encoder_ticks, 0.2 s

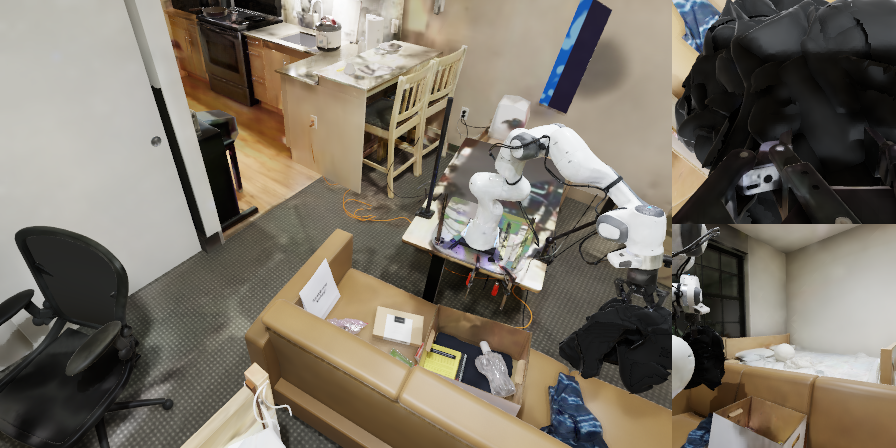R joints 17 10 33 -107 -4 139 80, 463 526 650, 24 33 -91, 43 81 40, 52. Camera 1578 46 1680, -65 -36 -66, -48 87 0
2238,2159,2423,831,2008,3634,2960,52

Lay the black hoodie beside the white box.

2269,2235,2417,881,1952,3666,3014,12
